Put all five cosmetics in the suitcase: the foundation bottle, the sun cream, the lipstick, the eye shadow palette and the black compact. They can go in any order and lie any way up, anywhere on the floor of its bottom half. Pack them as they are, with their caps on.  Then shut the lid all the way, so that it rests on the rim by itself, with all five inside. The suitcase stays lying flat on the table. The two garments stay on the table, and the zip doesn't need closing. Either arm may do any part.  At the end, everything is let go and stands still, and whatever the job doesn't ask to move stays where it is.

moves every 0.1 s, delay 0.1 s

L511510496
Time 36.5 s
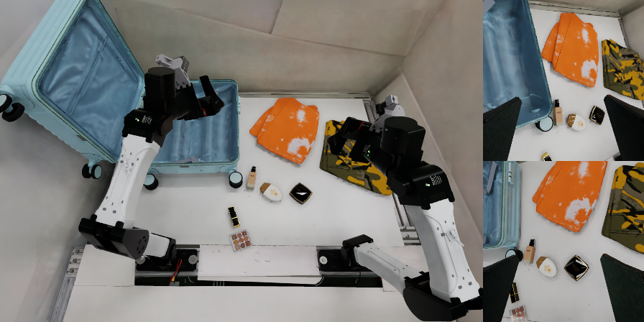C559 R572653357485546588595532500095 L475648386542542580587455479095

L522520491
L541536483501503502500
L551537479504505503500
L556533479507508505500
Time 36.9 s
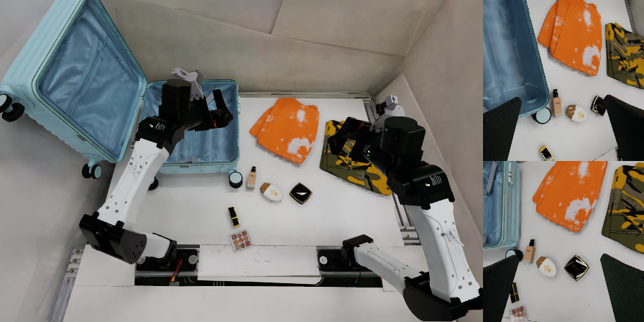C559 R572653357485546588595532500095 L487664379545551574587458476095

L557530482508509506500
L558531485508511509500
L559536485507513511500
L561544486505515515500
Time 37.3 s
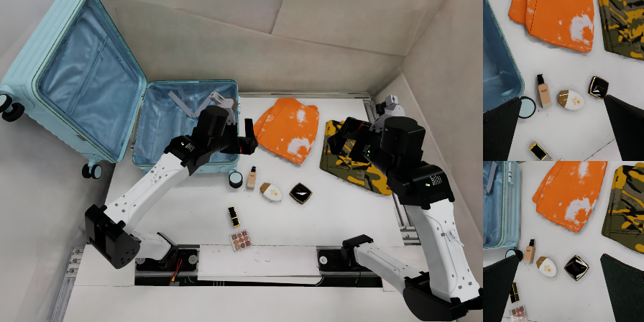C559 R572653357485546588595532500095 L506677369552554566586466461095

L560550486504516518500
L560551485503516519500
L560549484503516519500
L562543486504515518500
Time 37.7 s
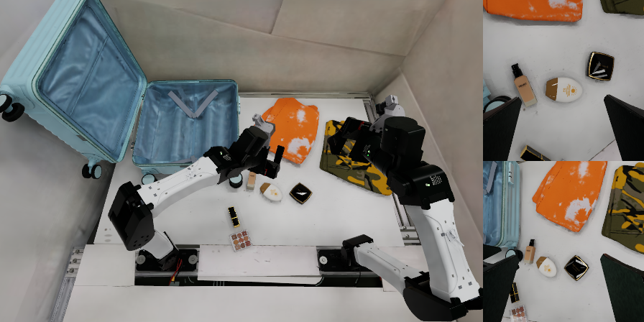C559 R572653357485546588595532500095 L524699360551568553582482445095

L564538487504515516500
L562539487504513514500
L558544487502511514500
L548543490503506510500
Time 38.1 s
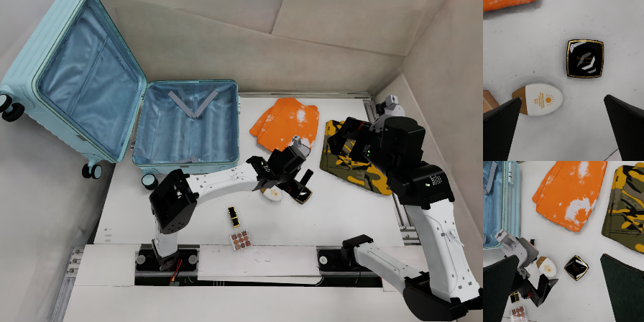C559 R572653357485546588595532500095 L545715353547576544573494432095

L540539494503503506500
L527528500504500503500
L524515507504498499500
L520500511505498496500
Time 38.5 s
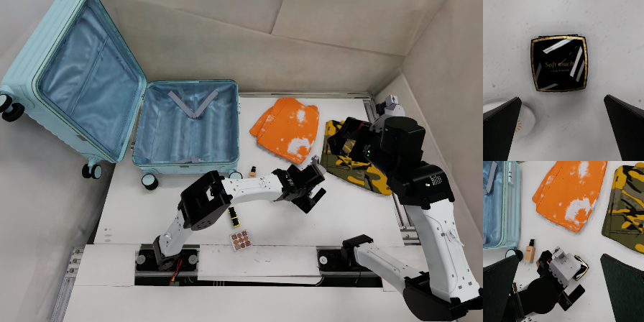C559 R572653357485546588595532500095 L552730349541581541570501428095

L516491512505498494500
L512488510504498495500
L510487509504498495500
L509489508504498496500
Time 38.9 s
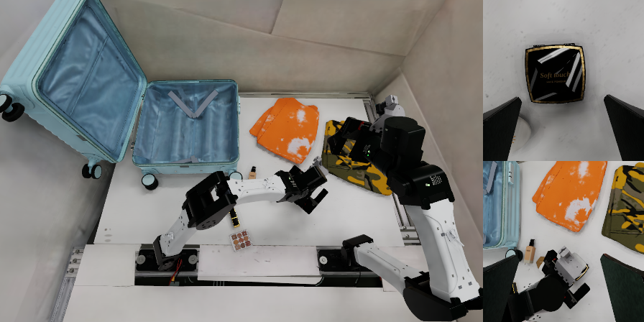C559 R572653357485546588595532500095 L554731350542580542570500429095

L508489508504498496500
L508489507503498497500
L506491505502498497500
L504495503
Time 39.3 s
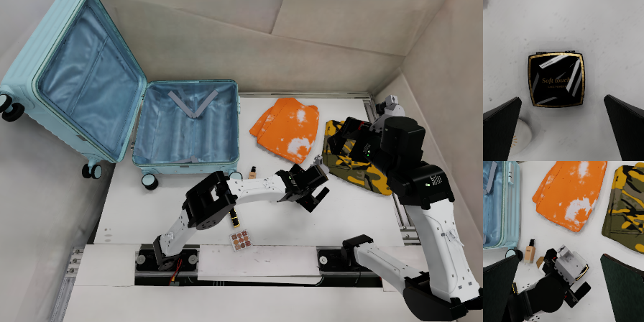C559 R572653357485546588595532500095 L556728352544577545571500430095

hold
L498504499
L498504498
L498504498
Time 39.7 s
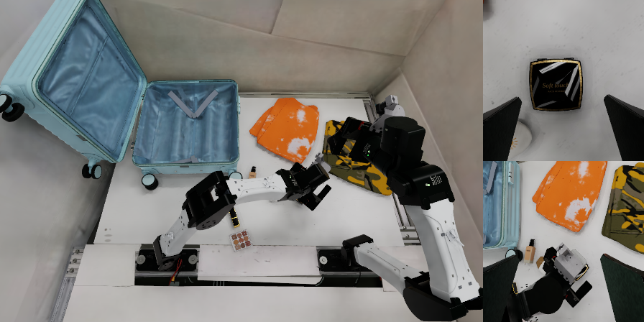C559 R572653357485546588595532500095 L557728352545577546572500430095

L498504498
L498504498
L498504499
L498503499
L498503499
L498503499
L498503498
L498503499
L498503499
L498503499
L498503499
L498502499
L498502499
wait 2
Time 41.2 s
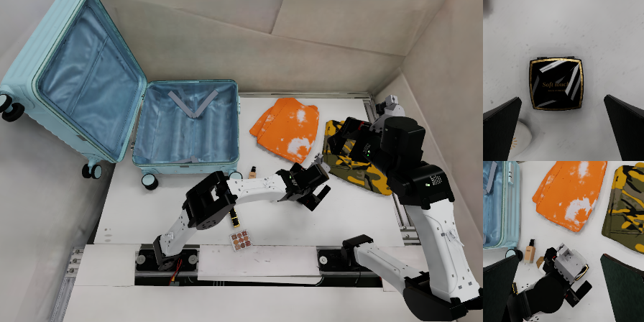C559 R572653357485546588595532500095 L556729352544577546572500431095

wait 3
L501508502
L502518505500498500500
L504524507
L507527508
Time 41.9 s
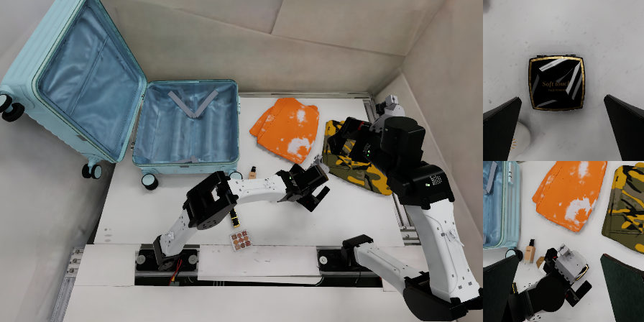C559 R572653357485546588595532500095 L556732352543578545572501431095

L507517507
L507505507501499497500
L505498506501499497500
L504498505
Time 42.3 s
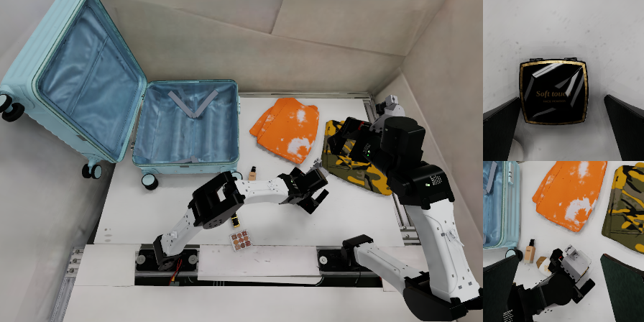C559 R572653357485546588595532500095 L557737352542579545572501431095

L503498505
L503498505
L503498505
L502498504
L501499504
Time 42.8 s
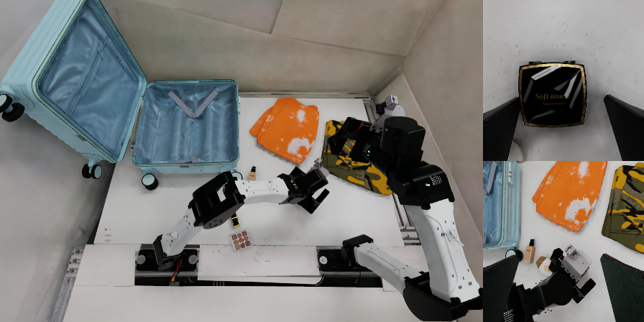C559 R572653357485546588595532500095 L558737353543578545572500431095

L500498503
L500498502
L501498501
L501498500
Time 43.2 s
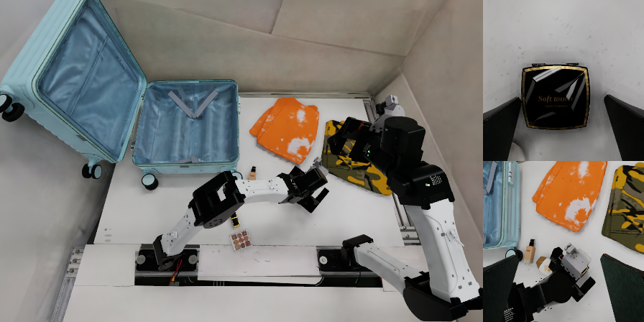C559 R572653357485546588595532500095 L558737353543578546573500431095

L501498500
L501498500
L501498500
L501498500
L501498500
L501498500
L501498500
hold
hold
L501498500
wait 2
L501498500501500500460
L501499500501500500460
L501499500501500500460
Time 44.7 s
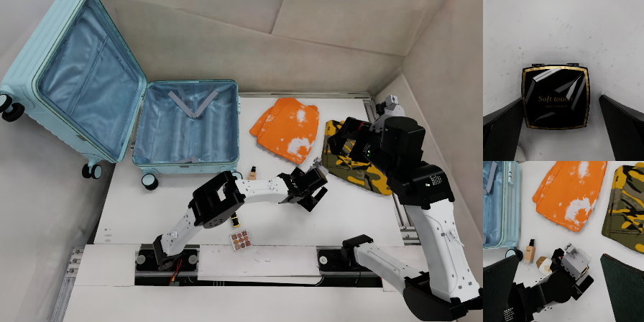C559 R572653357485546588595532500095 L558737353543578546573500431070

L501499500500500500460
L501499500500500500460
L501499500500500500460
hold
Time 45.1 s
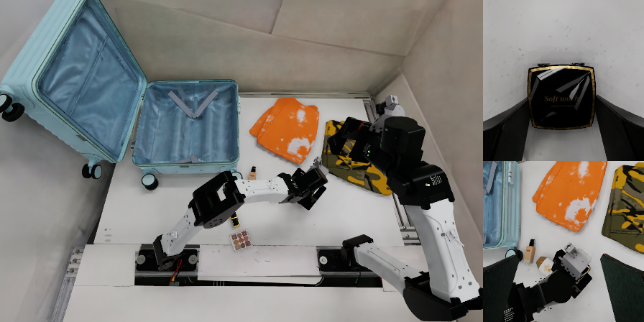C559 R572653357485546588595532500095 L558736354543577546573500431070

L499501499
L499502499
L499502499
L499502499
L499501499
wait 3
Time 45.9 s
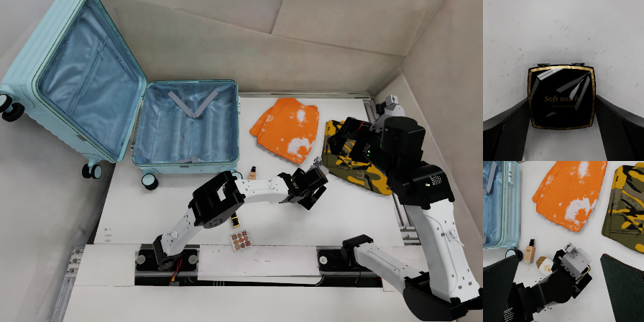C559 R572653357485546588595532500095 L558737354543578546573500431070

hold
L497486502
L493471504
L480449510501502500490
L467429517501504499490
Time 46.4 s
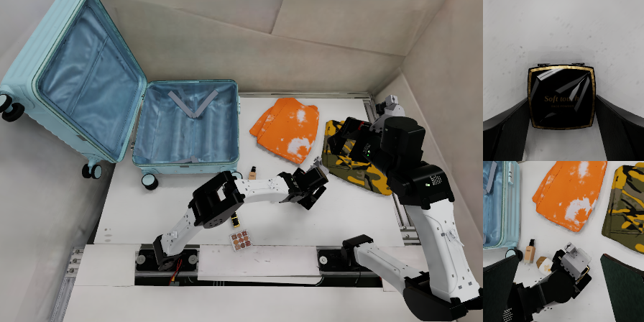C559 R572653357485546588595532500095 L557735353541579545573501431070

L452414526502509497490
L444407531502513496490
L437417530502518497490
L432436524500522500490
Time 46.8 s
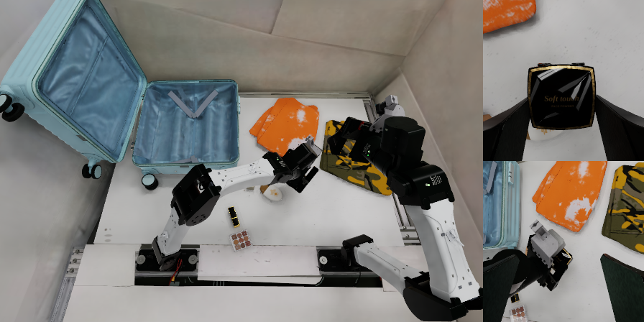C559 R572653357485546588595532500095 L543710365547576545570499429070

L430452520499526503490
L429459519498529503490
L429460520499531502490
L431456521500533499490
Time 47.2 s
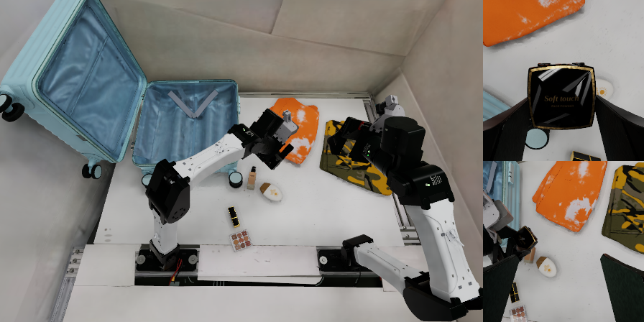C559 R572653357485546588595532500095 L520699378550579535558500419070

L430460521501534497490
L430467520501535497490
L433491519499535497490
L436516519496534499490
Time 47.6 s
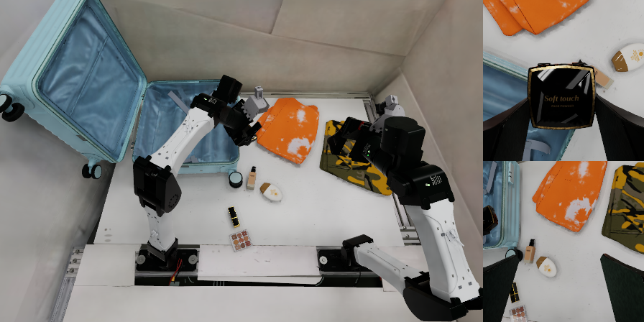C559 R572653357485546588595532500095 L495685392557577528540504408070

L448549514494533499490
L460565510494531498490
L480573503496528496490
L494576499498525494490
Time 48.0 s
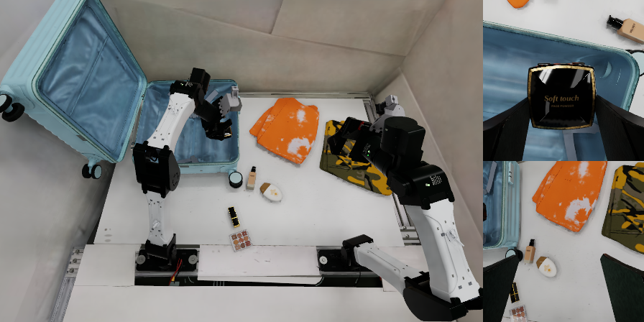C559 R572653357485546588595532500095 L477702402558581511518500402070

L506571496499519493490
L511562499501513492490
L512545502503508492490
L513533502503505492490
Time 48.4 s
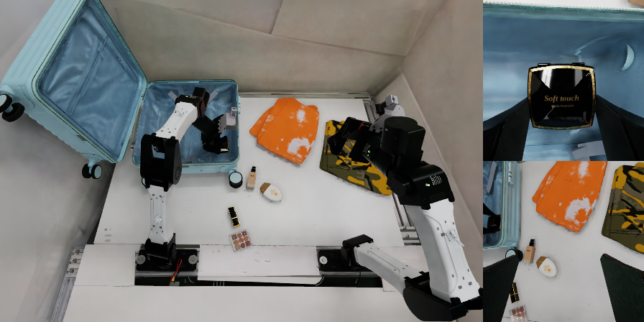C559 R572653357485546588595532500095 L477724401558581500506496400070

L513523501502504492490
L513520498501504492490
L512515494499504493490
L511511491498504493490
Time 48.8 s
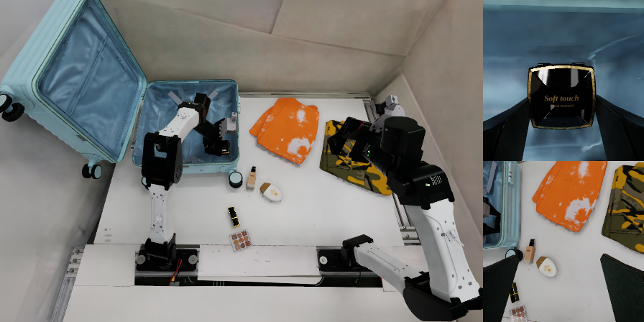C559 R572653357485546588595532500095 L477729403559580503505500400070

L510506490497504494521
L509504489497504494521
L509505488496504494521
L509505488496504494500
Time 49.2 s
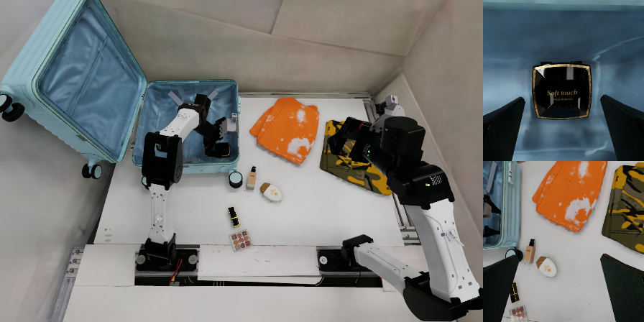C559 R572653357485546588595532500095 L478730404560580504505501400090

L507505488496503495500
L505504490497502496500
L503502494498501497500
L502500498
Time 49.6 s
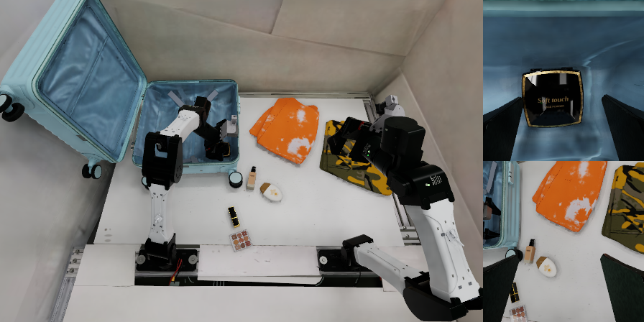C559 R572653357485546588595532500095 L479731401563577500502497400090

hold
hold
hold
hold
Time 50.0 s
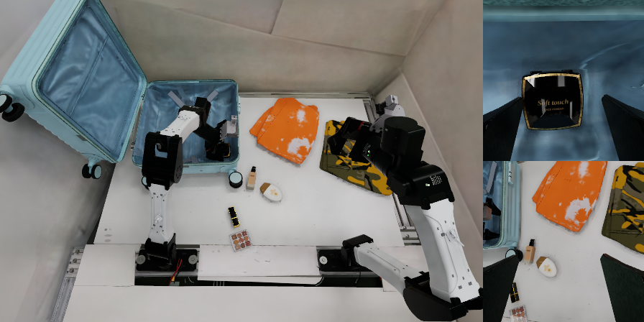C559 R572653357485546588595532500095 L480731401564576499502497400090

L497484500
L495469500
L495441495505504500500
L497416492510508500500
L508403479515514500500
L519397465518518499500
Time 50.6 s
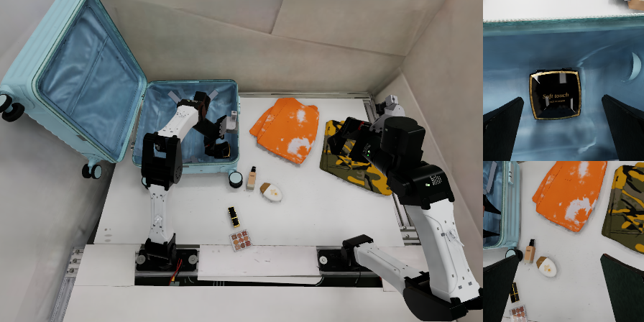C559 R572653357485546588595532500095 L480718401564576499497502400090

L537416449518522500500
L554440438517525500500
L562474435513526502505
L561501438509525505505
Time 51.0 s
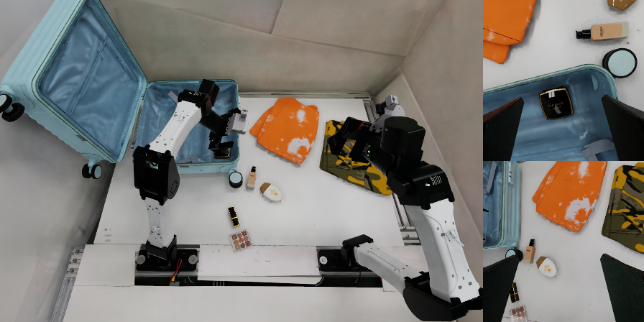C559 R572653357485546588595532500095 L496697384566575494472518406091

L557521450506522508500
L554530458505520510500
L550540464502517514500
L547553468497515518500
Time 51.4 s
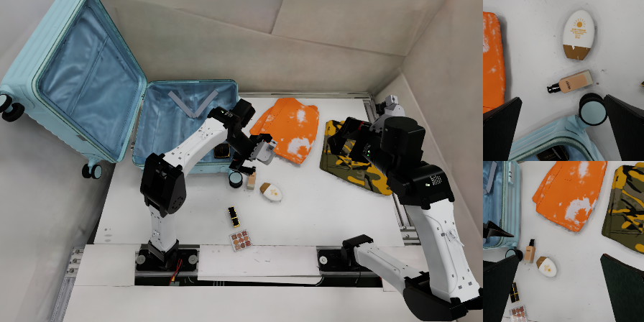C559 R572653357485546588595532500095 L517703365558578478446517417095

L536560477494509521500
L527554485494504520500
L513537493498499514500
L505523498501496509500
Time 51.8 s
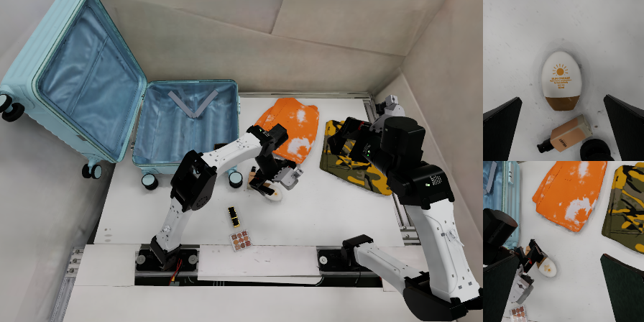C559 R572653357485546588595532500095 L530724355540584464434499425095

L499509503503495505500
L498504505503496503500
L496502505503497503500
L496500505503497503500
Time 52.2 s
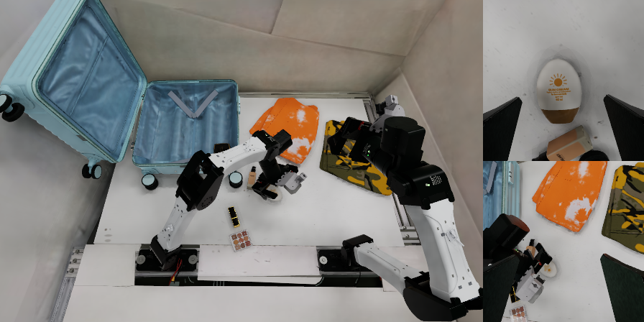C559 R572653357485546588595532500095 L530727355539585465435498424095

L495500504503497504500
L495500504503497504500
L495499503502498503500
L497499501
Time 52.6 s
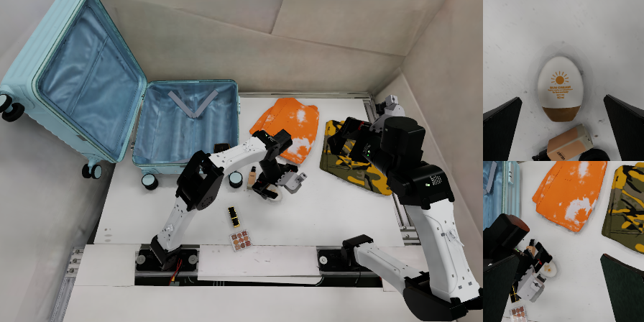C559 R572653357485546588595532500095 L529727356538586467437498422095

L498498500
L499498500
L500497500
L501496499
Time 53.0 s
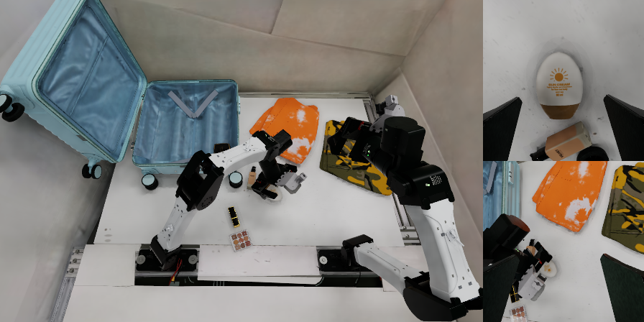C559 R572653357485546588595532500095 L529727357537587467438497422095

L501496499
L501496499
L501496500
L501496500
L501496500
L501496500
L501497500
L501497500
L501497500
L501498500
hold
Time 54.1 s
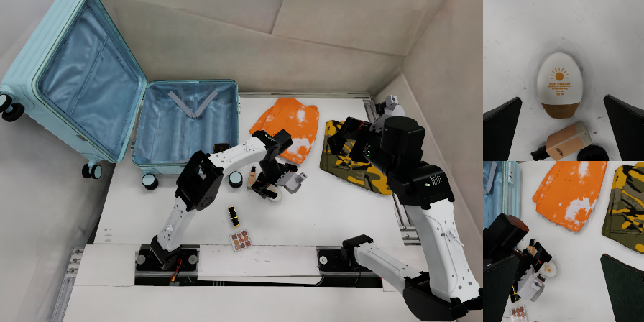C559 R572653357485546588595532500095 L529727357538587468438498422095

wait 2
L499512500500499500500
L497523500500498500500
L498531499
L502532499
L506520503
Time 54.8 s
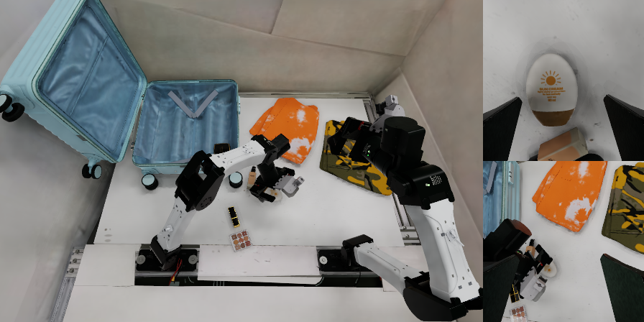C559 R572653357485546588595532500095 L527733355537587467438496422095

L506514503
L504510502
L501510501
L499510500
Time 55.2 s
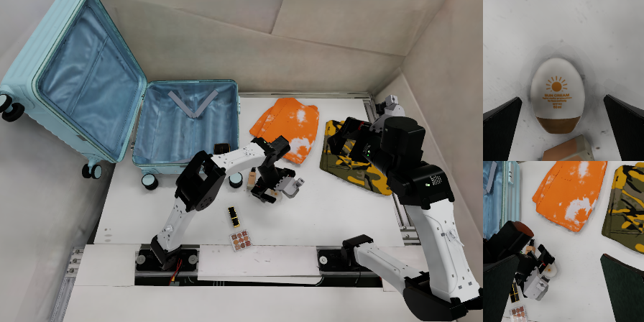C559 R572653357485546588595532500095 L529734356539587469438500422095

L498510499
L498510499
L498509499
L499507500
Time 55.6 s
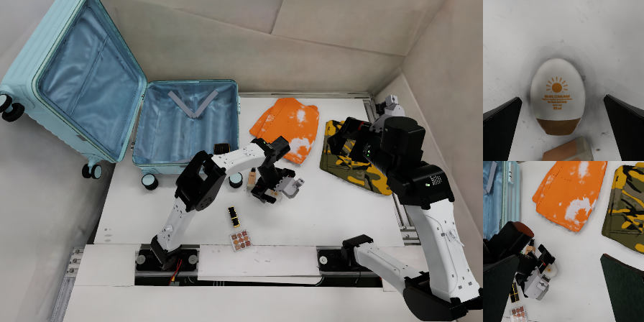C559 R572653357485546588595532500095 L529735356539587469439500421095

L499507500
L499506500
L499505500
hold
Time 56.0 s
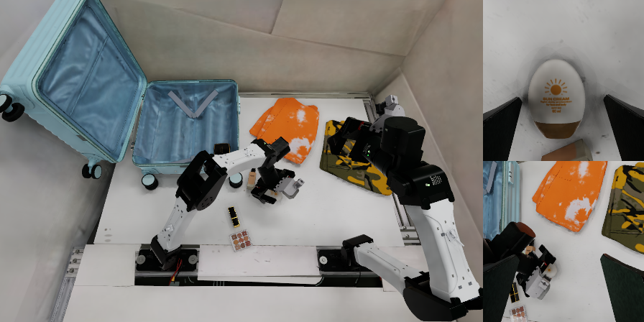C559 R572653357485546588595532500095 L528736356538587468439498421095

hold
hold
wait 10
L500499501500500500460
L500499500500500500460
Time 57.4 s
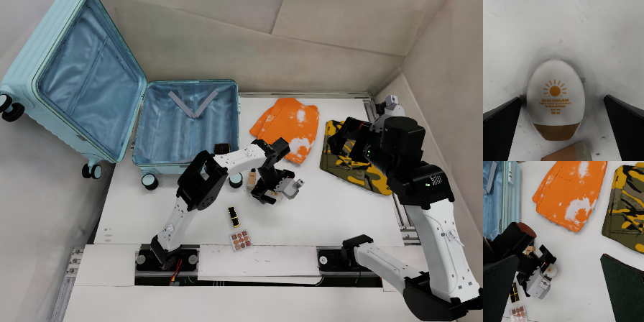C559 R572653357485546588595532500095 L528737355538587468439498421084

L500499500500500500460
L501499500500500500460
L500499501500500500460
L501499501500500500460
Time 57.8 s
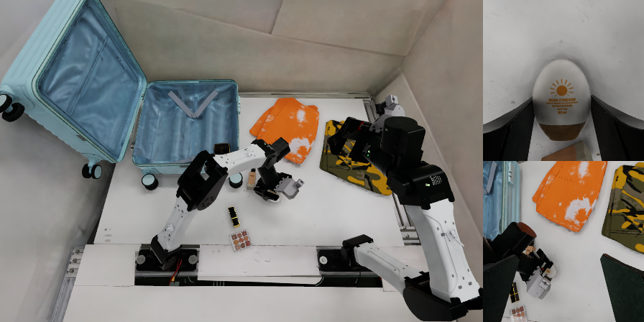C559 R572653357485546588595532500095 L529737356538587468439498421060

L500483502
L500466502
L494441506500496500490
L486423508500492500490
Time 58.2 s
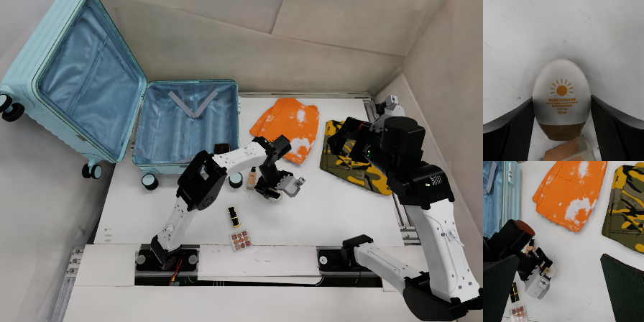C559 R572653357485546588595532500095 L530730357539587469439499421060

L471414515499484500490
L458408524499477500490
L443414535499470501490
L435425541499466501490
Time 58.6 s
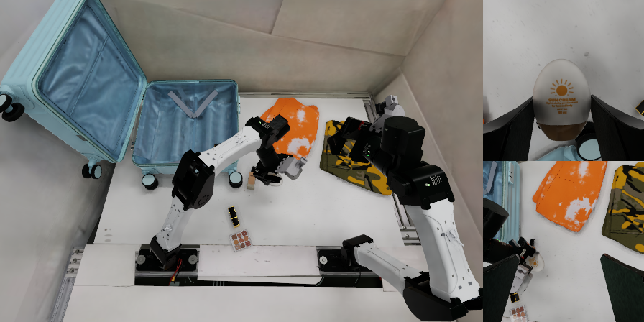C559 R572653357485546588595532500095 L524708366545586477453501412060

L427447543497463502490
L424462545497462502490
L424476548497460502490
L427481552500460500490
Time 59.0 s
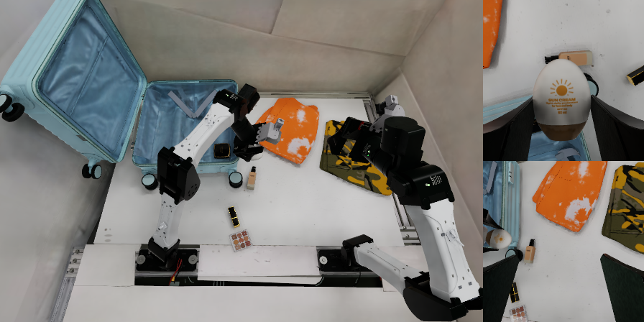C559 R572653357485546588595532500095 L501697381548587492489497401060

L430490554501460500490
L432498557502460499490
L435507561504460499490
L437517565504461499490
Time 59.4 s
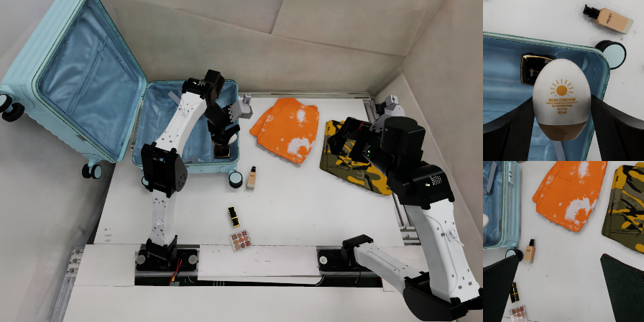C559 R572653357485546588595532500095 L479696396547588510529496404060

L439530567504464500490
L440541567503466500490
L444547565504470500490
L447547564506473500490
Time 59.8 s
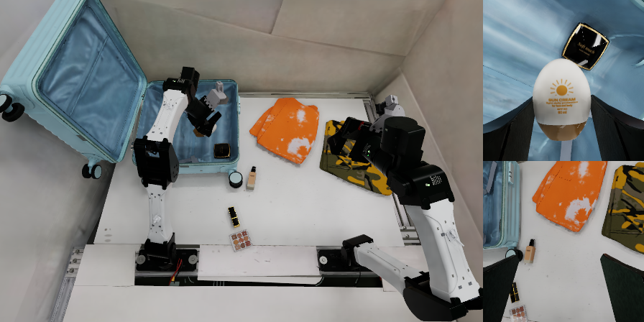C559 R572653357485546588595532500095 L460709411539589523560494420060

L459543556507481500490
L469539549508488500490
L481531538508494500490
L488523530508497500490
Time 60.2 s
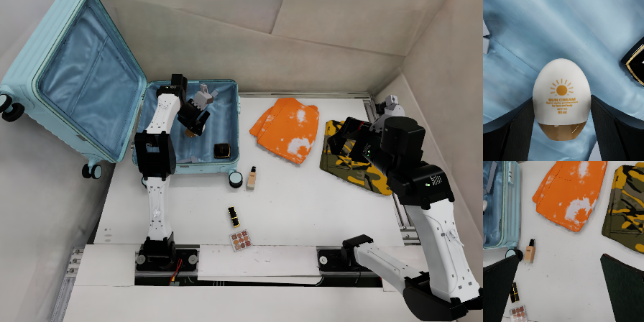C559 R572653357485546588595532500095 L450726422535589528571494430060

L492515524508498500490
L493512520507498500490
L493508515506498500490
L493508510504498500490
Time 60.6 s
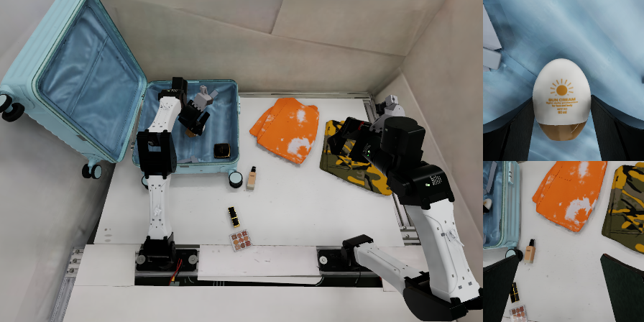C559 R572653357485546588595532500095 L450729427535588532571497430060

L493507507502498500522
L493506505502498500522
L493505505501498500521
L493505505
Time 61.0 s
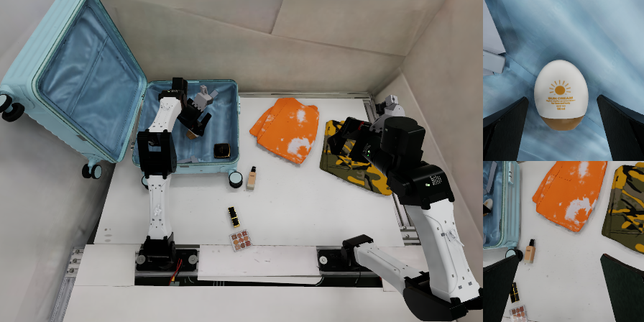C559 R572653357485546588595532500095 L450729428535588533571498430081

L493505503
L495505502
L498503501
L501502500
